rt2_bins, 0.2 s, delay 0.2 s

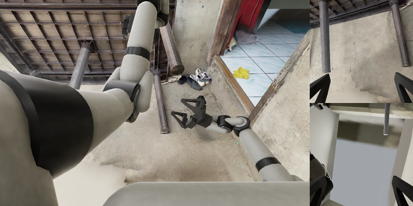R 477 -35 632, 25 90 35, 15 32 -94, 89. L 693 124 818, 65 29 -70, 5 -94 -34, 89. Base. Camera 66 59 1076, 70 0 -71, 0 -100 0

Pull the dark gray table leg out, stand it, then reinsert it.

0 128 128 128 128 128 128 2 128 128 128 128 128 128 2 135 124 128
